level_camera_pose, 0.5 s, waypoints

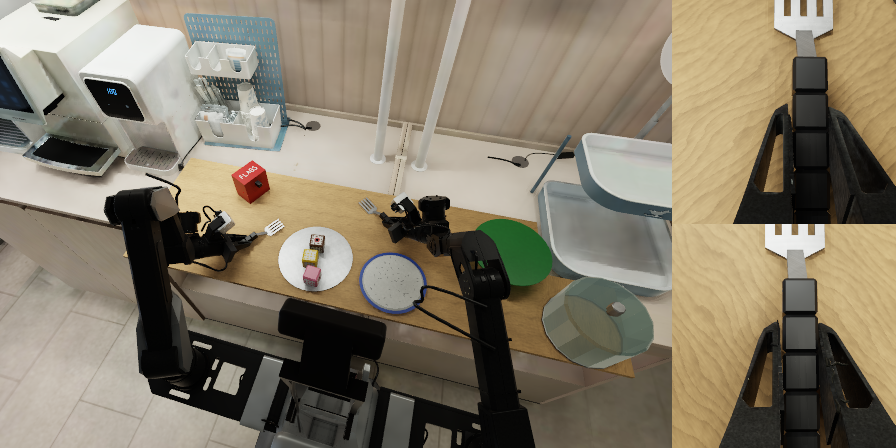R 156 852 614, -54 55 64, 77 1 64, 16. L -258 850 545, 67 55 49, 59 -1 -80, 16. Camera 904, 0 82 58, 100 0 0
R539713404446555564577501564016 L436713386567555549559499420016

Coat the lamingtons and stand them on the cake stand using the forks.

R539713404446555564577501564000 L436712387567554550559500420000
